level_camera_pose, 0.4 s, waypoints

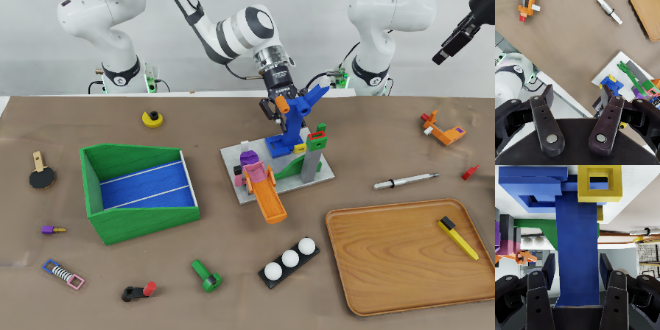R 144 804 701, 32 46 -83, 94 -2 35, 53. L 449 556 709, -28 95 11, -57 -7 -82, 64. Camera 896, 2 82 58, 100 -2 0
R536701425532546417594498535053 L612639427472595511443493418064

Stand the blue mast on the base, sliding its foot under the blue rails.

R531695436529549418595496531052 L612639427472595511443493418065
